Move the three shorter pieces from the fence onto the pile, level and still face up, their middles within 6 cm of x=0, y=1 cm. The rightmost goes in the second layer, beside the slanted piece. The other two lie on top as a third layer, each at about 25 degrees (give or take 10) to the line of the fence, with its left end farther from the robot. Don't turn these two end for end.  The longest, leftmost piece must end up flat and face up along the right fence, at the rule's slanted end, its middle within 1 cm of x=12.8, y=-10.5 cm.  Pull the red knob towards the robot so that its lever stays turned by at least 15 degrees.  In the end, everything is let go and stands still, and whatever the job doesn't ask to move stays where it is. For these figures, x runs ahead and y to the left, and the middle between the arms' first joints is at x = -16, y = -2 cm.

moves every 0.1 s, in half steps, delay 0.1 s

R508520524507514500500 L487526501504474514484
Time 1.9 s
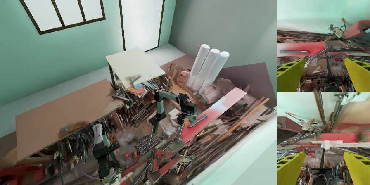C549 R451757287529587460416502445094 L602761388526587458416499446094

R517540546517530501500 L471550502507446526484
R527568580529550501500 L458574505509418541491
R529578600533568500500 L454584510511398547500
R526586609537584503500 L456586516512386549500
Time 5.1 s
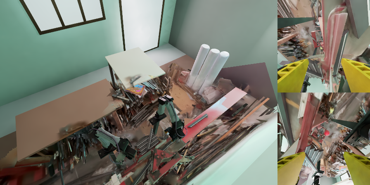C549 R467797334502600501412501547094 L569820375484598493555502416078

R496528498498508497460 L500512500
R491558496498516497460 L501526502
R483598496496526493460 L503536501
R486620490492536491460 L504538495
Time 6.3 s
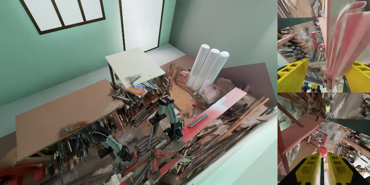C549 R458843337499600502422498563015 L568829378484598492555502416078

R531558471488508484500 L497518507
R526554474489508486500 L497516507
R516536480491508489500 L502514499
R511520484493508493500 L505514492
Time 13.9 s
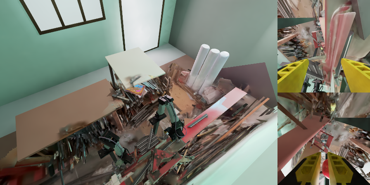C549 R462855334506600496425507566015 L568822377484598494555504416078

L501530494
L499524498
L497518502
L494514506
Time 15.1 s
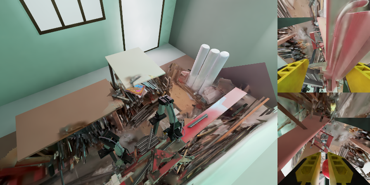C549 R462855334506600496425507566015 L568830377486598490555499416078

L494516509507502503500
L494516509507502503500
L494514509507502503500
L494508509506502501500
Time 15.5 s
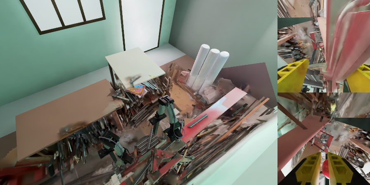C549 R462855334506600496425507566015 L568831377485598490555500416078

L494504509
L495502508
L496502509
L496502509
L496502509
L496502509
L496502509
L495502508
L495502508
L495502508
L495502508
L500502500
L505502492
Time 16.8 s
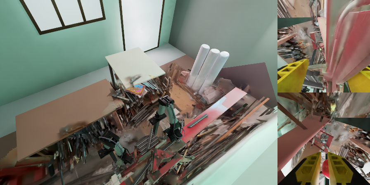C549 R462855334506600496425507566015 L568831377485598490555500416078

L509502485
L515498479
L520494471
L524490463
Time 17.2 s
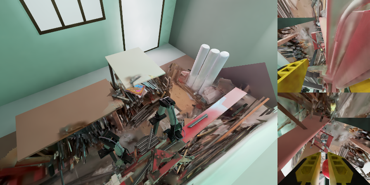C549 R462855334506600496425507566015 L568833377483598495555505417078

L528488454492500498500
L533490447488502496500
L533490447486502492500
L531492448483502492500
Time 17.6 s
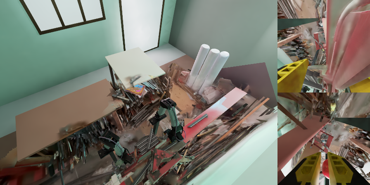C549 R462855334506600496425507566015 L568832377481598501554511417078

L531494448480500491500
L531494448478500491500
L531494448478500491500
L531494448479500489500
L531494448479500489500
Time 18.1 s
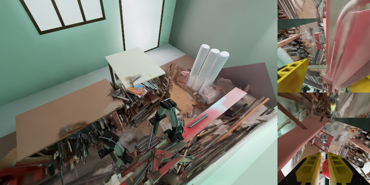C549 R462855334506600496425507566015 L568832377480598501554512416078

L528494454480500491500
L521492466484500493500
L514492477490500495500
L506492487493500497500
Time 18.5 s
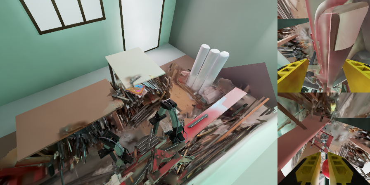C549 R462855334506600496425507566015 L571832372484599495554505416078

L503494493
L499496498
L498496501
L498496501
L498496501
L498496501
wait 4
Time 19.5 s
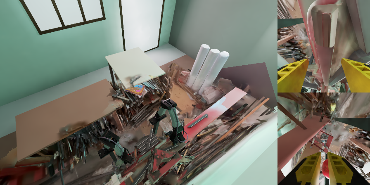C549 R462855334506600496425507566015 L572832371485599493554502416078

hold
hold
hold
hold
L498476501501500502475
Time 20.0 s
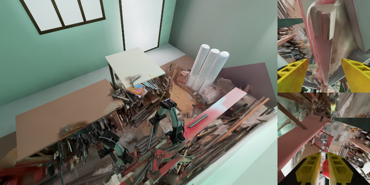C549 R462855334506600496425507566015 L572832371485599492554502416078

L498452501501500502475
L503434493500500500487
L508430486
L520458468
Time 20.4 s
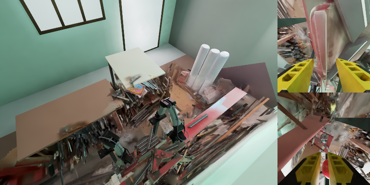C549 R462855334506600496425507566015 L573824369485598491554500416053

L532484454507500503500
L541506441509500504500
L544522439509502504500
L519534455508518497500
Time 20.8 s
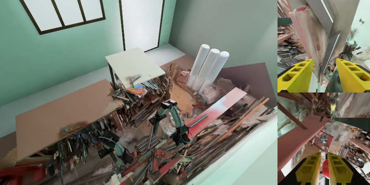C549 R462855334506600496425507566015 L578819359486598489554498416053

L496542467505534492500
L487538487505530492500
L491532489503522493500
L501526494504510495500
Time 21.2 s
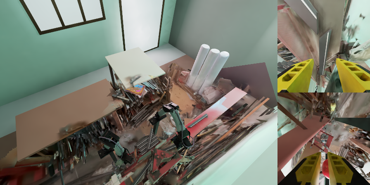C549 R462855334506600496425507566015 L578821355486599491544498410053

L506524499505506497500
L507524500505504497500
L507524500505502497500
L506520499
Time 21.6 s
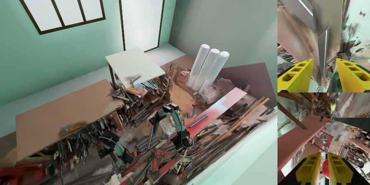C549 R462855334506600496425507566015 L577822354486599492541498409053

L504512500
L502506499
hold
hold
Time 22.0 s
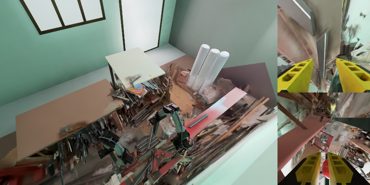C549 R462855334506600496425507566015 L578824354488599493541499409053

hold
hold
L493500507495506518500
L488498510488510534500
L488498510488508534500
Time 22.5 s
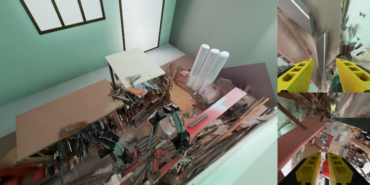C549 R462855334506600496425507566015 L578824354486599492540498408053

L488500510492506524500
L483500506498504515500
L482498504500504512500
L486498504499502510500
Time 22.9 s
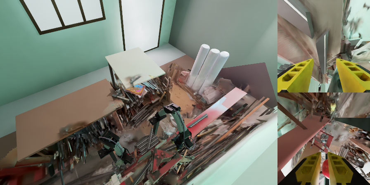C549 R462855334506600496425507566015 L579824355477597488538498407053

L487496506501502509500
L490496504500500507500
L495498503
hold
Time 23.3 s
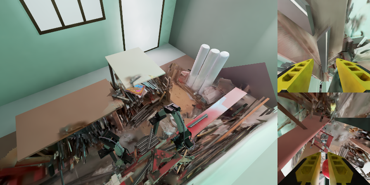C549 R462855334506600496425507566015 L577824355474596488537499407053

hold
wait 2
L503512501
L501524502
L499536503
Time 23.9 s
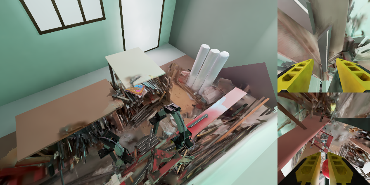C549 R462855334506600496425507566015 L577824355473595488537499407053

L500542500
L502540496
L504538491495498496500
L505526490495498496500
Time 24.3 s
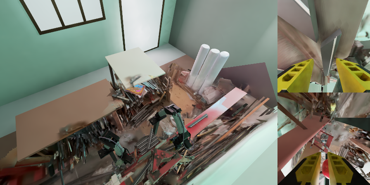C549 R462855334506600496425507566015 L576830357472595490537502407053

L505516490495498496500
L504506491
L505504492
L503504493
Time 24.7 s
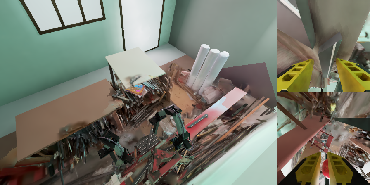C549 R462855334506600496425507566015 L576832356472595489537500407053

L502504496
L502502496
hold
hold
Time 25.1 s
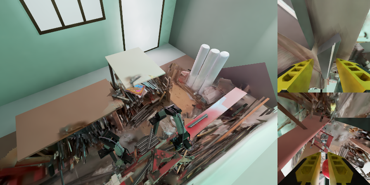C549 R462855334506600496425507566015 L576832356473595488538499407053

hold
hold
hold
L500500500502502499460
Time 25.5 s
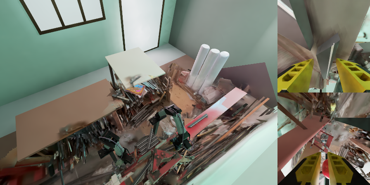C549 R462855334506600496425507566015 L576832356473595488538499408053

L500500500502502499460
L500500500502502499467
L500500500500502500473
L500500500500500500473
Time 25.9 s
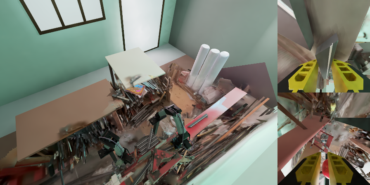C549 R462855334506600496425507566015 L576832356473596488538499408028

L500500500500500500473
R504498514503496501500 L503480498500496500490
R506498529504490500500 L507458496500490500490
R507498541506484501500 L520448502500488500490
R504498545508482502500 L532442510497486499490
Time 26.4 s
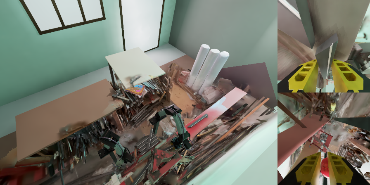C549 R463855336505600496422506562015 L577831356473596489539500408028

R506498551513480501500 L561444537497490499490
R509498551514478500500 L587446559496494500490
R510498553515476502500 L601446571
R511498552515474502500 L602448575493506497490
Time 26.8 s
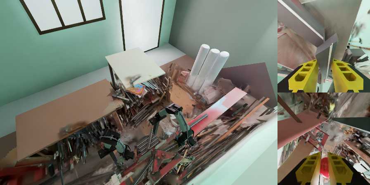C549 R462855342503600500415502553015 L587827361473596488546502411028

R514496553515472502500 L596448577494510499490
R516496551515472502500 L594448578494512499490
R517496550514474503500 L595450584497510499490
R519496552514476503500 L595456591499510503490
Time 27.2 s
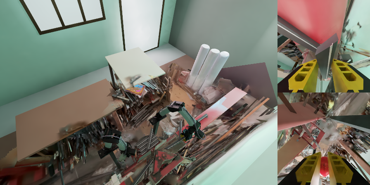C549 R463855349499600505408497540015 L606820372475596484548498412028

R520496551513478501500 L590460595503508505490
R519496549513480501500 L588458596501508506490
R508488521510488501500 L567462581501508506490
R497478492507496500500 L549466566501510506490
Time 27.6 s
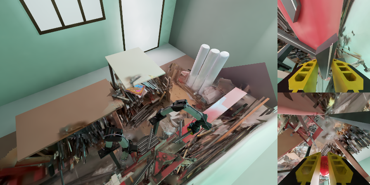C549 R466855356496600509404494527015 L625814386477596484549497413028

R490454473504506500500 L514478541503510508490
R487432464501512497500 L495486522501510509490
R483394461497522495500 L486492511500506507490
R475366457495530496500 L490494506500504504490
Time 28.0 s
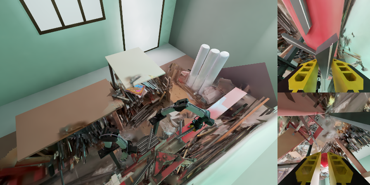C549 R465848352499599511405496532015 L629811392475596485546498411028

R466350450492532498500 L496494505
R455350448490532504500 L496496505
R446382444490502511500 L498496504
R443410439490474514500 L499496503
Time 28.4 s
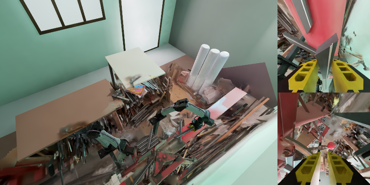C549 R466824344512599505412508546015 L628811392474595486545499411028

R448440429488432515500 L501496502
R458452418485400510500
R469458409482376504500
R475458404479362501500
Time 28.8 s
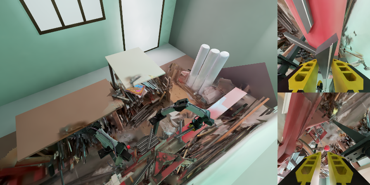C549 R460814331507600502403506523015 L628810393473595486545499411028

R482458403478354499500
R485458401478352499500
R493466403479352497538
R503472406480352494538
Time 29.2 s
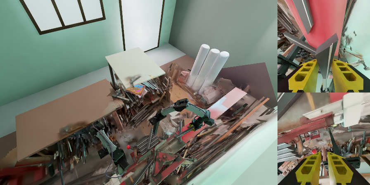C549 R458809315508600498408506461024 L628810393473595486545499411028

R521484413484350489520
R539492419487352482500
R557502422491352478500
R566506425493354474500
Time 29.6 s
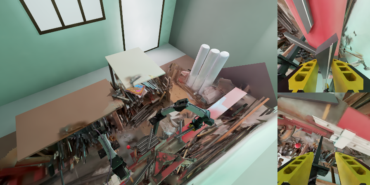C549 R460808303511599502454506411053 L628810393473595486545499411028

R573508428494356471500
R572508431495358470500
R571508436497362469500
R569510440498366471500
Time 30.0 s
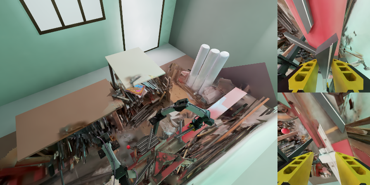C549 R471811292515598512521509403053 L628810393473595486545499411028

R562512468501390476500
R561514492503414479500
R560516521505446485500
R568518537505466490500
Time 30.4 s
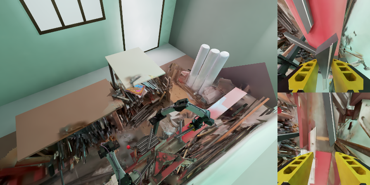C549 R480815285515597520567504426053 L628810393473595486545499411028

R573520541504482491500
R576524538502492492500
R576530535503500493500
R574534536504504495500
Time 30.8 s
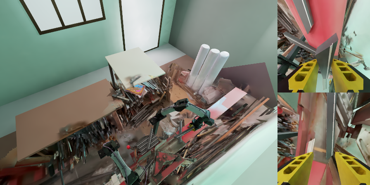C549 R491818292514597522577503436053 L628810393473595486545499411028

R569536535506506494500
R564530531506508494500
R545520519503508493500
R527510509504508495500
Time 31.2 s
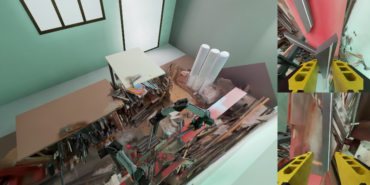C549 R501823298514597522577504437053 L628810393473595486545499411028

R515504502503508493500
R508504502504506495500
R508504502504504495500
R505504504505504497500
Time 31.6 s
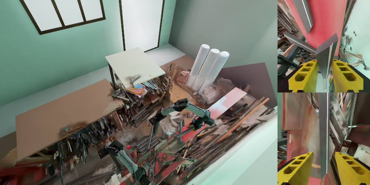C549 R503823298515597521576502435053 L628810393473595486545499411028

R505504504505502497500
R502504503
R499504503
hold
